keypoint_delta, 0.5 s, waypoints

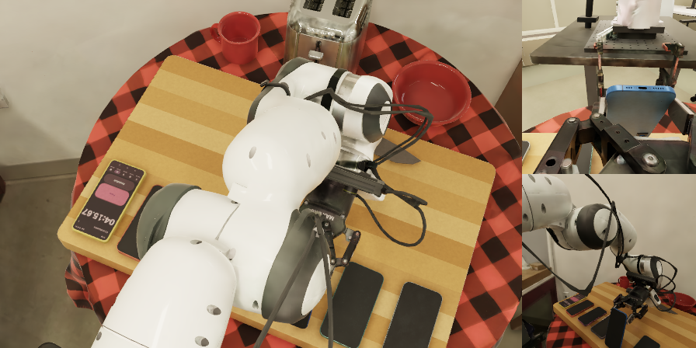R 60 981 357, -39 24 -89, -92 0 40, 72. Camera 1146, 0 88 48, 100 0 0

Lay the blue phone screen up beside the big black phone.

R499499499463499517535498485
